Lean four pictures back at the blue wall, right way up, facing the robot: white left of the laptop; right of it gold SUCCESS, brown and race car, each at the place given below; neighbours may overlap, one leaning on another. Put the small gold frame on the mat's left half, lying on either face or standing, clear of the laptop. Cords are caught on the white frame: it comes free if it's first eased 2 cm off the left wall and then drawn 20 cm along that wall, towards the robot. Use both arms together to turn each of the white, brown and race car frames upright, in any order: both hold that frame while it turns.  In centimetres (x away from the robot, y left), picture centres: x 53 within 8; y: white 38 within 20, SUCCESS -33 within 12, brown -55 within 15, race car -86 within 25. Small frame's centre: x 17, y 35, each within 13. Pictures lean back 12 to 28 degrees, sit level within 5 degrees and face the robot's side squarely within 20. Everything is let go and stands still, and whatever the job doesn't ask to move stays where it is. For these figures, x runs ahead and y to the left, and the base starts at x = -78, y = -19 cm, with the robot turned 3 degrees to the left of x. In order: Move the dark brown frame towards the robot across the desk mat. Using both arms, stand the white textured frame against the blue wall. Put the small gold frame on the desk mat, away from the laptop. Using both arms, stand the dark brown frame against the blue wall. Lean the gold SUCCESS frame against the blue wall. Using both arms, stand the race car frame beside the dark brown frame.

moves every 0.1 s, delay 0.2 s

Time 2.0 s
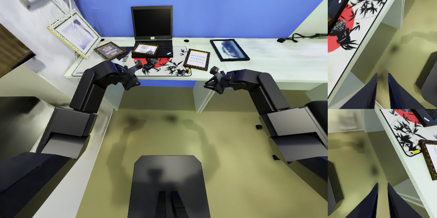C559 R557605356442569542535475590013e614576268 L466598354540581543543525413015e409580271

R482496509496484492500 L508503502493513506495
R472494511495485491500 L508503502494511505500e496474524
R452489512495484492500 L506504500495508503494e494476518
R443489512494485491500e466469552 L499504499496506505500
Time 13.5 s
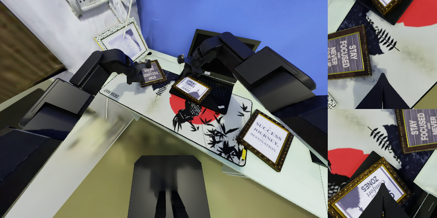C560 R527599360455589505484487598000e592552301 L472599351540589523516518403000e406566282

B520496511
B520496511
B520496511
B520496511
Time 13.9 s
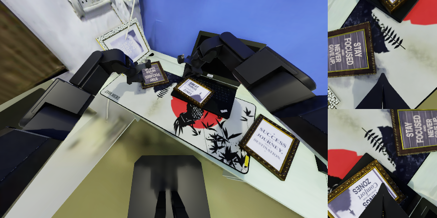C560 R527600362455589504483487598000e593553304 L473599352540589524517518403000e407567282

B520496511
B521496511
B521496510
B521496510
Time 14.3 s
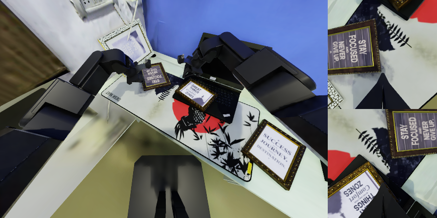C560 R524599362455589505485487598000e588552303 L469599353540589523515518403000e402566285

B520496511
B520496511
B520496511
B520496511
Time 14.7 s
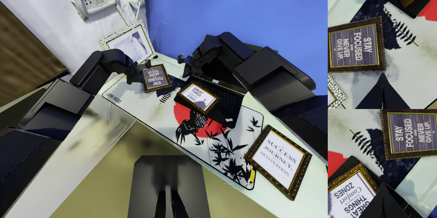C560 R527598362455589505483487598000e593551304 L473598353540589523517518403000e407565284

B520495511
B520495510
B520495511
B520496510
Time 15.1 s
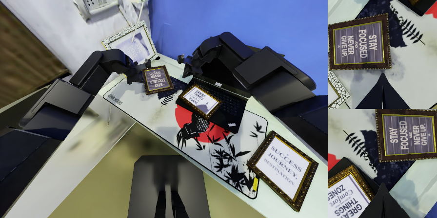C559 R526600361455589504483487598000e591553303 L471599351540589524517518403000e405567282

B520496511
B520496511
B520496511
B520496511
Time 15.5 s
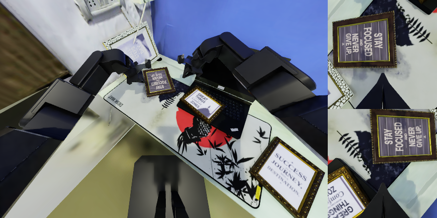C560 R525595362455589505484487598000e590548304 L470595353540589523516518403000e404562284

B520496511
B520496511
B520495511
B520495511
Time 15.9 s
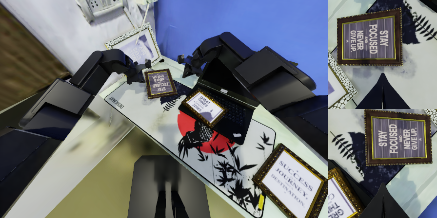C560 R531600360455589505484487598000e596553301 L476600351540589523516518403000e410567282

B520495511
B521496510
B516497507
B511498504
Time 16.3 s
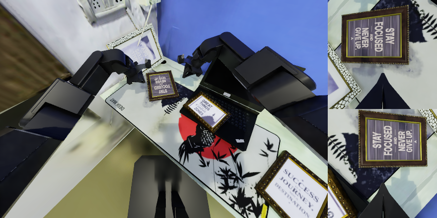C560 R526599360455589504483487598000e592552301 L472598350540589523517518403000e406566281

B506499502
hold
hold
hold
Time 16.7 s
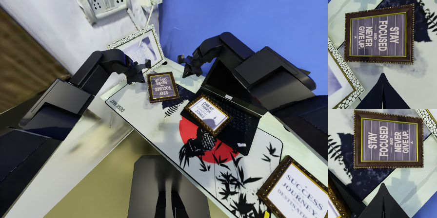C560 R523600360455589505484487598000e587553302 L468600351540589523516518403000e401567283

R498505505501498500500 L497505505503501501500
R495510511501496500500 L495510511506502502500
R489512518500495501500 L492516516507502503500
R485511524501494501500e468466524 L492520519509502503500
R486513520500495501500e468462523 L496522515507502502500
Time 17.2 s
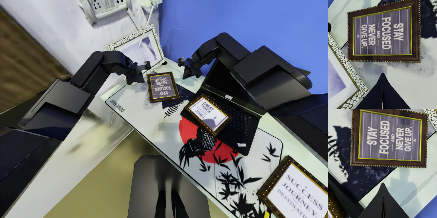C560 R523606364456590504478485596000e582550304 L465603356537588530512528405000e402567283

R500525517501495494500 L498523511505501502500
R502528506499498496500 L499525504
R503527500499500496500 L502526497499501500500
R501514499 L502519496
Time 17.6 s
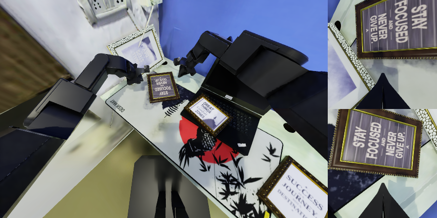C560 R518610371453588502472483594000e572540311 L462608363535585539510538408000e403568283

R501510497 L502511495
R498506496 L503505497
R497506496 L503504497
R497505496 L503504497
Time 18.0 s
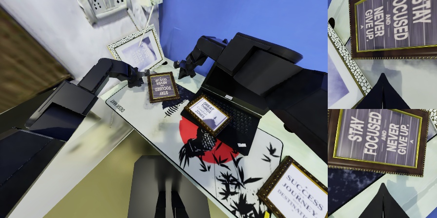C560 R519613372454589503472483594000e569540311 L462613362535585539509538408000e403569283

R497505496 L503504497
R497505497 L503504498
R497505496 L502503498
R499505497
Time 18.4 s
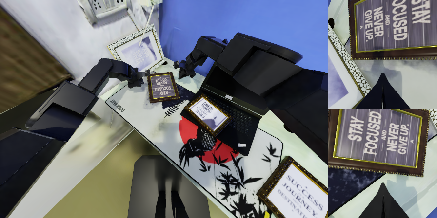C560 R518613371455589503472483594000e569540311 L463614362535585538509538408000e403569283

R501503498
hold
hold
hold
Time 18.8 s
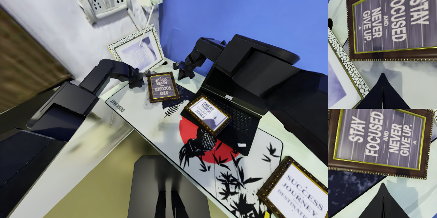C560 R518615371455589502471483594000e569541311 L463614362535585538509538408000e404570282

R502501499 L501501498
R502502498499501500500 L503502495
R502503497 L504502493
R502503496 L506500492
R502502496500501501500 L507496494
R499502497 L507497497
